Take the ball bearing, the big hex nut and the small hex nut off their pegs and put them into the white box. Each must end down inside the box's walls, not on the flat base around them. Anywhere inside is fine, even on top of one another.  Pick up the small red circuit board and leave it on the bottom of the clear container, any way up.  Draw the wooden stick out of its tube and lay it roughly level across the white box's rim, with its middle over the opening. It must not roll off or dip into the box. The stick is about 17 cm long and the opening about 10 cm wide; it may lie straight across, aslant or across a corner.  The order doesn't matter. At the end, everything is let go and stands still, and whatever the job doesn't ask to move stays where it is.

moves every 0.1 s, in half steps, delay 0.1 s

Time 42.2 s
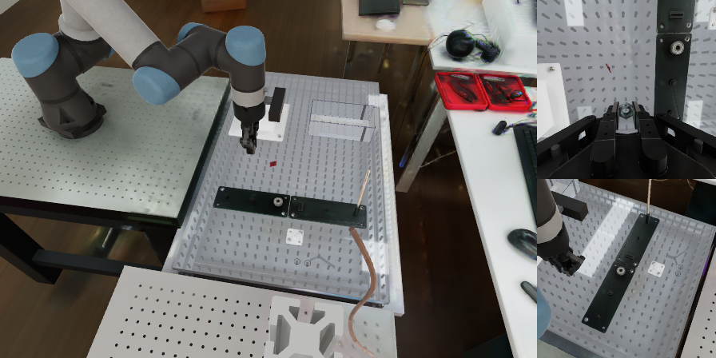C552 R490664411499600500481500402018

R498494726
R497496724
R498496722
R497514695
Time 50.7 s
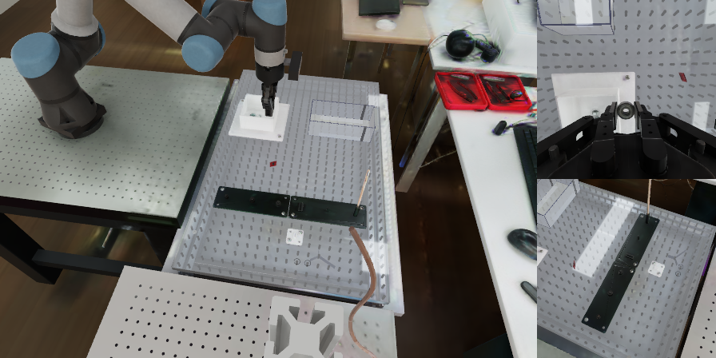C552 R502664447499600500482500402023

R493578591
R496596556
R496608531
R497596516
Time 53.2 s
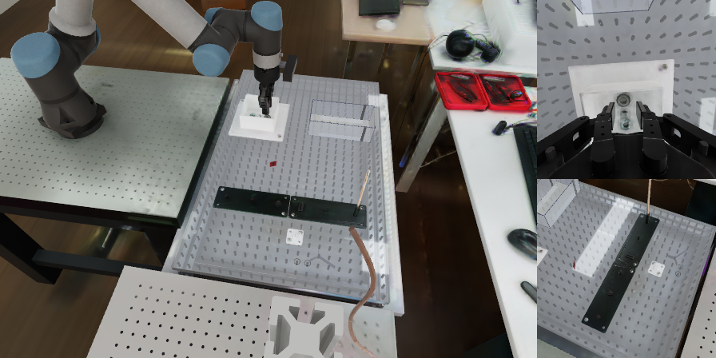C552 R501672456499600500473500404030

R516444338499596497506
R517470307499614497500
R519488288499626497500
R518508292498622499500
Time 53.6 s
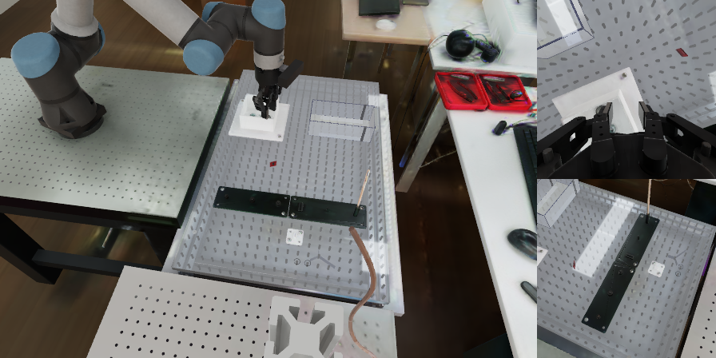C552 R502666437500600500437500422036

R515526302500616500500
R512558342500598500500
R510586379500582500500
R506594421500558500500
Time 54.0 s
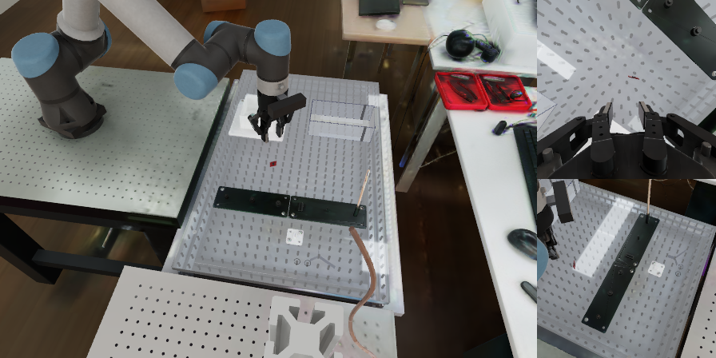C552 R504671416499600500409500458036

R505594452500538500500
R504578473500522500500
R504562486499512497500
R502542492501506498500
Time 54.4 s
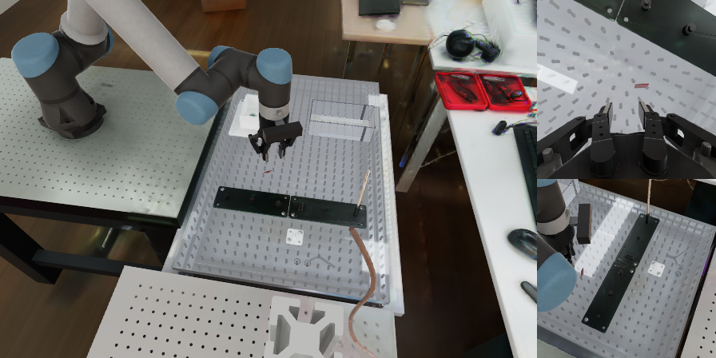C552 R505681410499600500404500473036

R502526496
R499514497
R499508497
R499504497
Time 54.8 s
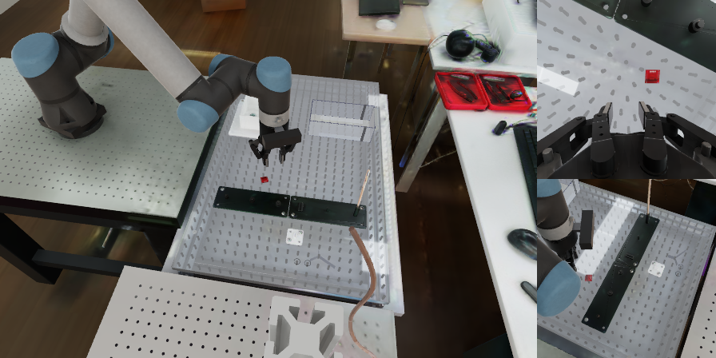C552 R505684410500600500403500474036

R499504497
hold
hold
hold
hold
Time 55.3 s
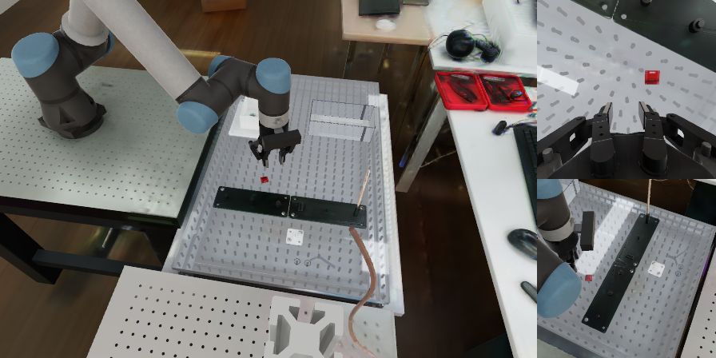C552 R505685409500600501403500474036

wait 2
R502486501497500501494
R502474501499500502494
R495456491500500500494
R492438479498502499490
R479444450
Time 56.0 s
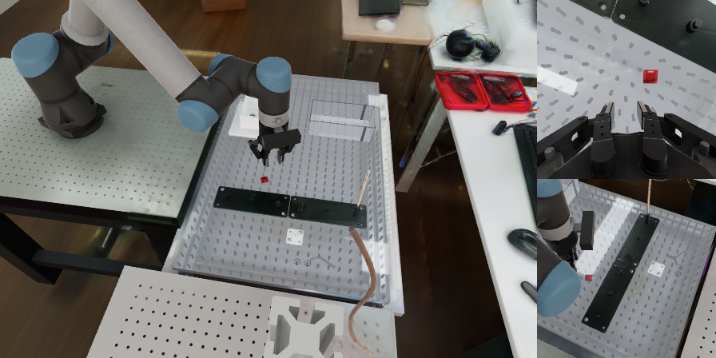C552 R504682409499600501403499474030

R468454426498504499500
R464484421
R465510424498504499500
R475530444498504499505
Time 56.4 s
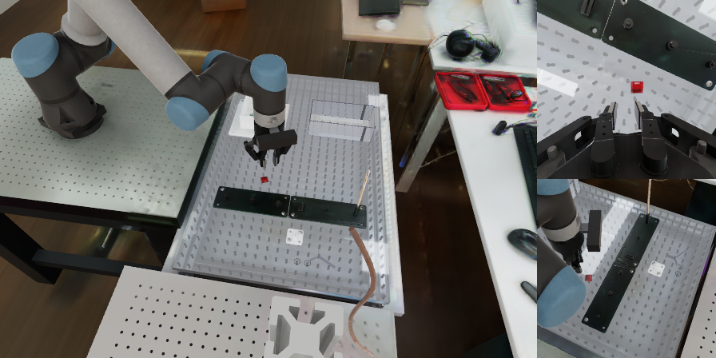C552 R500679401499600500403500476026

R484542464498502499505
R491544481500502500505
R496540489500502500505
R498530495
